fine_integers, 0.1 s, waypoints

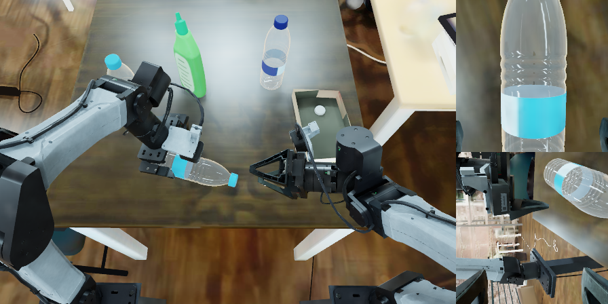R 234 -50 155, 16 95 -28, 6 -29 -96, 68. L 310 134 78, -3 -33 -94, -96 27 -7, 97. Camera -3 7 749, 43 1 -90, 1 -100 -1
23407,-5032,15506,-18552,526,-1912,6790,31004,13352,7755,17329,-23171,3705,9710

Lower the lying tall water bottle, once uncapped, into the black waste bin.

23450,-5080,15509,-18594,433,-2016,6822,30606,11576,4167,17212,-23110,3748,9818
